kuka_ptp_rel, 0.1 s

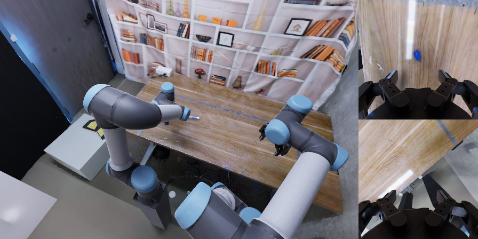R joints -203 -116 115 -88 -91 19, 328 -249 311, -2 -1 -100, -67 -74 2, 85. L joints -186 -80 123 -133 -90 -101, 474 335 74, 0 0 -100, 100 8 0, 85. Camera -220 -18 1054, 57 23 -79, 38 -93 0

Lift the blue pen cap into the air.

L: PTP_REL {A1 0.30, A2 0.58, A3 0.11, A4 -0.65, A5 -0.02, A6 -2.06}
